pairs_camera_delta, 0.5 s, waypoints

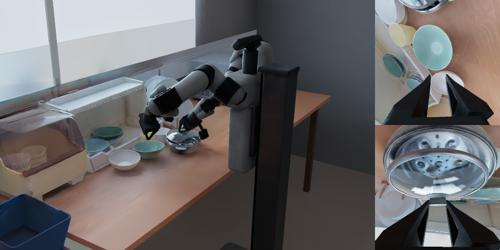R -24 22 2126, -53 53 66, -60 32 -73, 34. L -181 46 1968, -18 75 64, 42 64 -64, 33. Base. Camera 858, 0 -94 -34

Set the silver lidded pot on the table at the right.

R: position x=+0 y=+2 z=+0 rotation rx=+0.0 ry=+0.0 rz=-0.1 grip=+18 | L: position x=+0 y=+0 z=+0 grip=+2 | base forward=+0 left=+0 turn_left=+0.0
